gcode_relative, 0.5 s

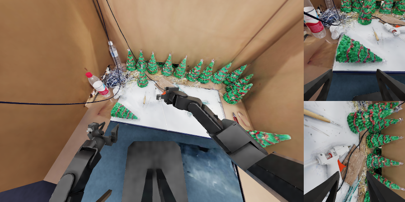R 551 -65 128, 75 35 -56, 61 -7 79, 49. L 332 247 128, 88 -14 -46, -15 -99 1, 77. Base. Camera 217 27 589, 50 0 -87, 0 -100 0

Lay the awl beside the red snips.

T1 G91 G1 X1.1 Y46.9 Z-28.0 A-23.1 B2.6 C18.6 S32.0
T2 G91 G1 X-1.4 Y3.5 Z-0.1 A0.6 B0.2 C-0.4 S77.5
